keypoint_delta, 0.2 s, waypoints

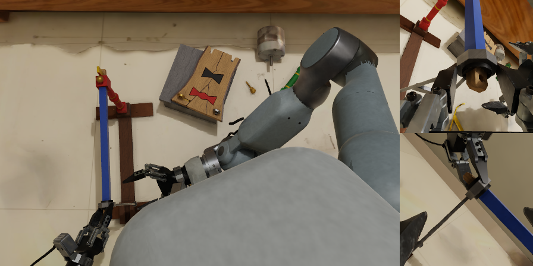R -180 920 35, -94 2 -34, -25 -74 63, 101. L -237 905 7, 27 34 90, 71 -70 5, 40. Camera 1203, 0 98 22, 100 0 0

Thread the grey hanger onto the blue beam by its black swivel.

R500500500501503497499496503 L499500507472528499529473503
